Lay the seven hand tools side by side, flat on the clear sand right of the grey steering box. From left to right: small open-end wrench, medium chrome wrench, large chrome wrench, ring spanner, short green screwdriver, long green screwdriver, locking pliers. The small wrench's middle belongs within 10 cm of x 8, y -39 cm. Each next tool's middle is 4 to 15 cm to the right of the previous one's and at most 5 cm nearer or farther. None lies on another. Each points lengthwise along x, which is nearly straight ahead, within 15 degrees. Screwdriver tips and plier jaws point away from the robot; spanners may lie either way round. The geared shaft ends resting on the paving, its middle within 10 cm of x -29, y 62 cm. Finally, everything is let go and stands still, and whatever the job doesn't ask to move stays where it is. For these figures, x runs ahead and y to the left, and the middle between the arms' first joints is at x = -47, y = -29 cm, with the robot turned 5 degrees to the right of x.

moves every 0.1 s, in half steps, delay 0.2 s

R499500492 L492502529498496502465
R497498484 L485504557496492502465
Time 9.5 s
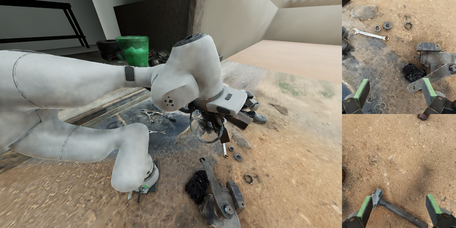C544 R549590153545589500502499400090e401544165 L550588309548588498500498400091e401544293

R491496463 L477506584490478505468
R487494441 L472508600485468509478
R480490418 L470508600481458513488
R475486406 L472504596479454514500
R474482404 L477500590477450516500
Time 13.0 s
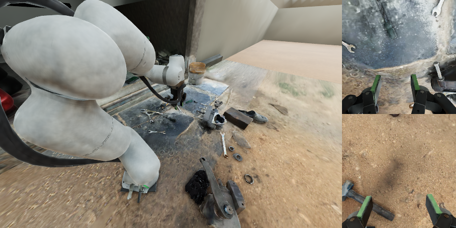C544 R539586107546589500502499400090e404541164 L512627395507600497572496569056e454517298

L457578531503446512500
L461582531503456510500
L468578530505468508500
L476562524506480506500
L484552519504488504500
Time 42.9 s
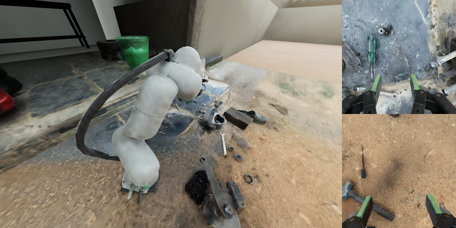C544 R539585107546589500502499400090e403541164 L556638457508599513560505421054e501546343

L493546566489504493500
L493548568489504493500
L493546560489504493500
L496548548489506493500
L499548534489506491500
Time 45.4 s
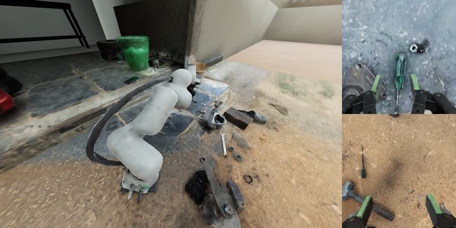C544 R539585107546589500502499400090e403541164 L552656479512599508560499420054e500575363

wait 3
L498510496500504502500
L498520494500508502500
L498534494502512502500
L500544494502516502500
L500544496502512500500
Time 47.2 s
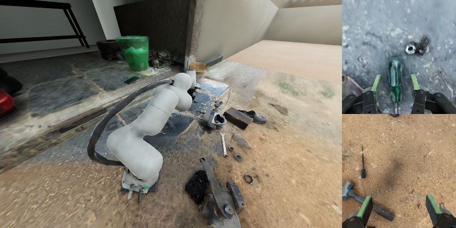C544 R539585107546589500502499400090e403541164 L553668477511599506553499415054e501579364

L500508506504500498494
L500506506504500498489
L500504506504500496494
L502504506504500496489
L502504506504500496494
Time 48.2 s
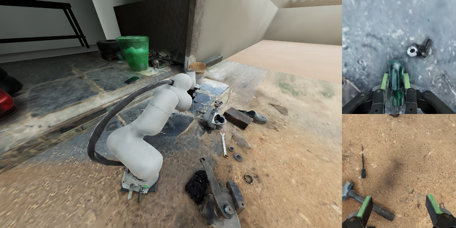C544 R539585107546589500502499400090e403541164 L553669478512599507552500415027e501579364

L498496498500500500475
L498496498500500500476
L498496498500500500476
L498496498500500500477
L500496498
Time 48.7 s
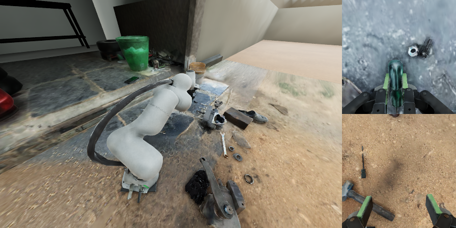C544 R539585107546589500502499400090e403541164 L553669478512599507552500415023e500579364

L500496498
hold
hold
L500456500
L500412500
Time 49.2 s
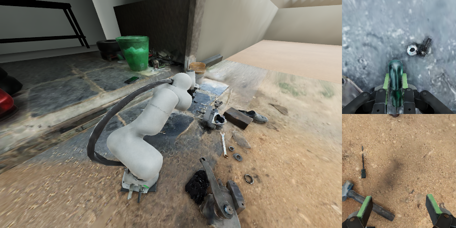C544 R539585107546589500502499400090e403541164 L553669477512599507553500415023e500577364

L500380480500504502490
L498364454498506504490
L492402451496506506490
L488446455493504507490
L485486467493502509490
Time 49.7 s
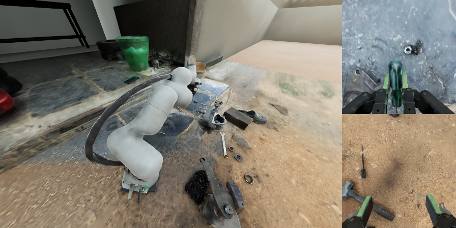C544 R539585107546589500502499400090e403541164 L555650476515598510551501414023e499570361

L481510480495502510490
L483514489495500508490
L487510493497500508490
L490502497500500506490
L494496500
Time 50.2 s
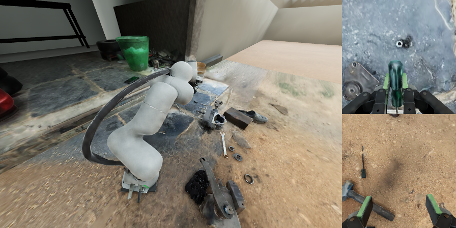C544 R539585107546589500502499400090e403541164 L553649472513599507550499413023e499564358

L498496500
L498496500
L500496500
hold
hold
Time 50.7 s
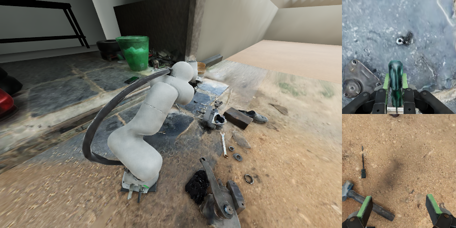C544 R539585107546589500502499400090e403541164 L553648472512599507549501413023e500563358

hold
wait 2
L503476462500508502490
L504452424500518502490
L506446400502526504490
L505446388502534502490
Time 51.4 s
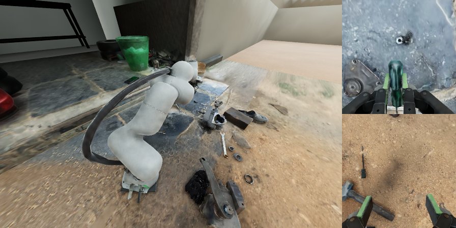C544 R539585107546589500502499400090e403541164 L553647470511599507548501412023e499560355

L501456388504536502490
L499472392506538500490
L500482394506540500490
L504488394506542500490
L508492394506542500490
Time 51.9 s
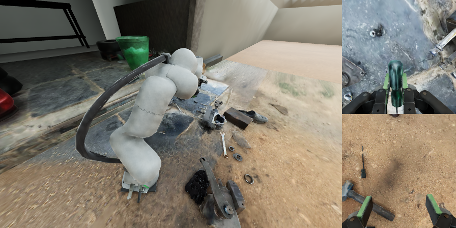C544 R539585107546589500502499400090e403541164 L555637451508600505530502405023e498545344

L512492395508542501490
L512492397508542499490
L514490399508542499490
L514490401506542498490
L514490403506542498490
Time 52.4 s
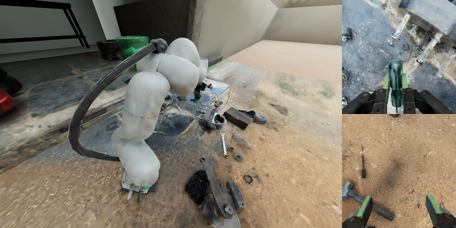C544 R539585107546589500502499400090e403541164 L558636432506600504506503400023e494534333

L514492405508542499490
L516492405508542499490
L518494405508542499490
L517492407506542498490
L519492409506542498490
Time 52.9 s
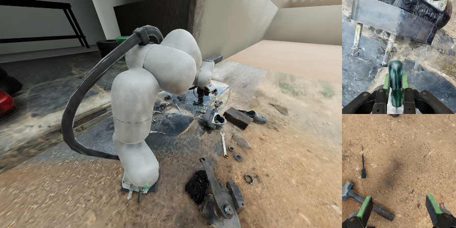C544 R539585107546589500502499400090e403541164 L560635413504600503483503402023e489527323

L519492411506542496490
L519494411506542496490
L521494411506542496490
L521494411506542496490
L523494412506542496490
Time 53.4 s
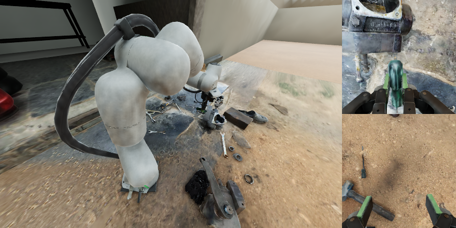C544 R539585107546589500502499400090e403541164 L563635394502600502460503408023e484523315

L523494412506542496490
L523494412506542496490
L525494414504542496490
L525494414504542496490
L525496416504542496490
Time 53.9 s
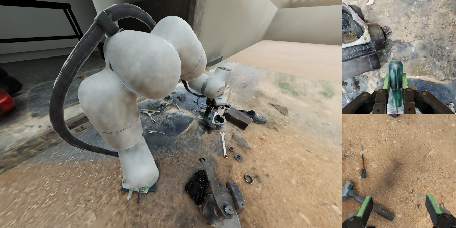C544 R539585107546589500502499400090e403541164 L567634375500600502439502421023e479520309

L525496414504542496490
L527496414504542496490
L527496414502542496490
L527494414502542498490
L527494414502542498490
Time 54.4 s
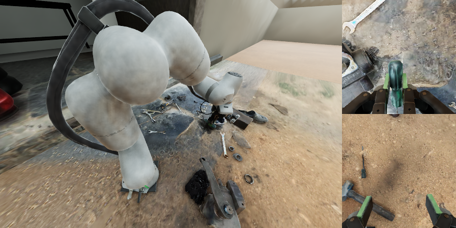C544 R539585107546589500502499400090e403541164 L570635357499600502422500437023e476519304

L527496412502542498490
L519494439500532498490
L519494437500532498490
L519494433500534498490
L520496419500538500490
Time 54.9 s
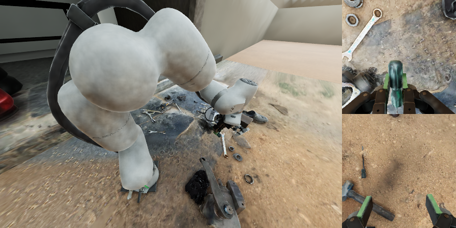C544 R539585107546589500502499400090e403541164 L574635342498600503411499455023e474518300

L517494435500530498490
L517494433498532500490
L518494429498534500490
L519496417498538500490
L517496433498530500490
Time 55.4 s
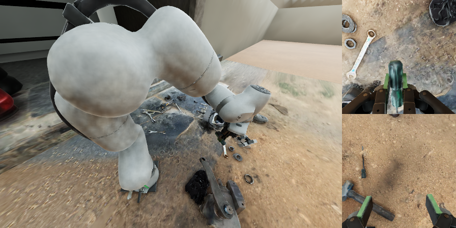C544 R539585107546589500502499400090e403541164 L576635328497600503404498472023e474518298

L516496429496530500490
L516496427496534502490
L519496415496538502490
L518496431496530500490
L520496425494530500490
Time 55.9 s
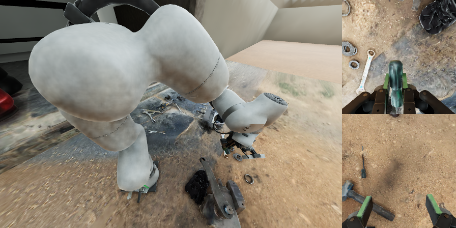C544 R539585107546589500502499400090e403541164 L578636314496600504400496491023e474518296

L520498421494532502490
L521500409492536501490
L520500427492528501490
L522502422492530501490
L525504418492532503490
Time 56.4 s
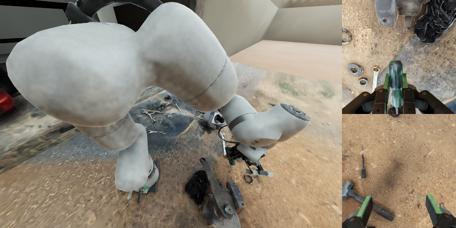C544 R539585107546589500502499400090e403541164 L578636300495600505401495509023e474518294

L528504404490536503490
L531506392490538503490
L531506388490540503490
L529508390488540505490
L529508390488540505490
